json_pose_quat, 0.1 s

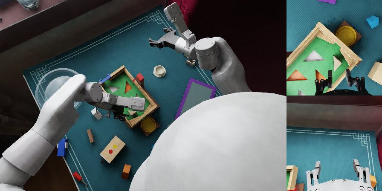R 466 -225 213, 80 12 -58, 13 -99 -2, 71. L 292 39 109, -25 -32 -91, -79 61 0, 30. Camera 124 56 916, 22 -14 -97, -52 -86 0
{"right": {"position": [0.466, -0.225, 0.213], "rotation": [0.039, -0.888, -0.055, -0.454], "gripper": 0.071}, "left": {"position": [0.292, 0.039, 0.109], "rotation": [0.187, 0.430, -0.878, 0.093], "gripper": 0.030}}

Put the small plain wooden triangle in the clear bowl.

{"left": {"position": [0.287, 0.032, 0.095], "rotation": [0.188, 0.429, -0.879, 0.093], "gripper": 0.029}}
